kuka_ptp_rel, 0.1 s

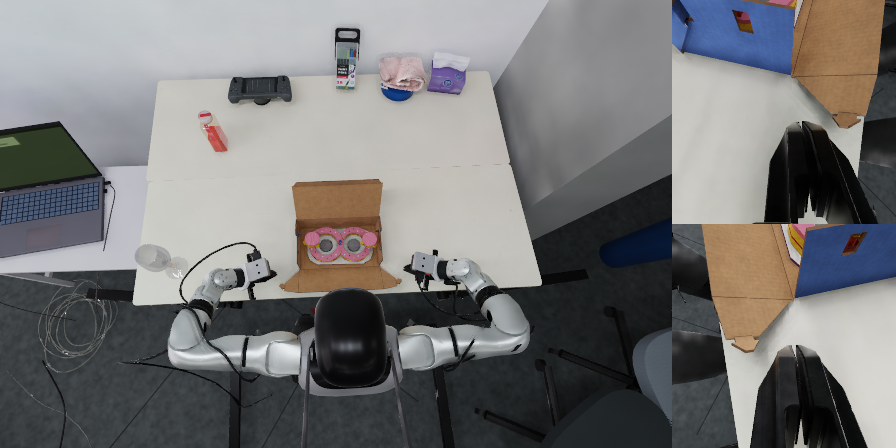R joints -20 -99 49 -10 51 -16 44, 201 -183 61, 18 70 -69, 97 -25 0, 0. L joints -23 99 -53 -6 -50 -19 -46, 201 195 59, 16 -69 -70, -97 -24 1, 0. Camera 34 27 1016, 31 -1 -95, -4 -100 0

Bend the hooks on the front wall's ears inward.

R: PTP_REL {A1 0.84, A2 -0.77, A3 0.48, A4 -0.28, A5 -0.03, A6 -1.24, A7 -0.58}
L: PTP_REL {A1 0.94, A2 0.59, A3 -0.52, A4 -0.03, A5 -0.04, A6 -1.51, A7 0.48}
